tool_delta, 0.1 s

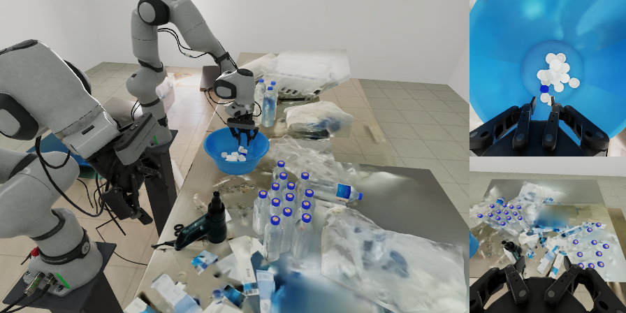R -159 419 398, 48 88 -7, -13 -1 -99, 90. L 44 739 1119, 0 100 1, -97 0 22, 38. Camera 816, 0 59 81, 100 0 0

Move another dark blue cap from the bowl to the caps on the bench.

L505497500500501499501
